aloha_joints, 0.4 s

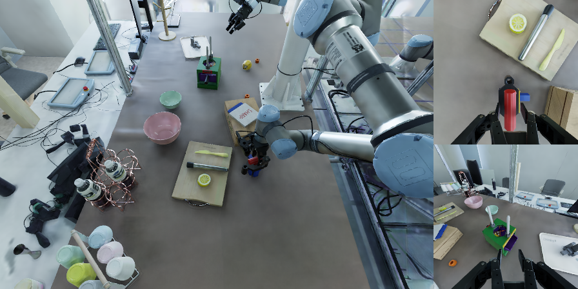R joints 12 -110 143 -52 62 49, 340 -287 291, 63 33 -71, 46 -89 -1, 42. L joints -29 -54 -125 -133 -110 -92, 213 554 119, -2 -1 -100, 39 -92 0, 52. Camera 397 1114 1000, 1 -59 -81, -100 -2 1
[-0.505, -0.950, -2.181, -2.329, -1.924, -1.605, 0.59, 0.209, -1.921, 2.501, -0.899, 1.074, 0.854, 0.47]

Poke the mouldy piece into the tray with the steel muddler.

[-0.622, -0.939, -2.272, -2.196, -2.006, -1.477, 0.51, 0.209, -1.921, 2.501, -0.899, 1.074, 0.854, 0.48]
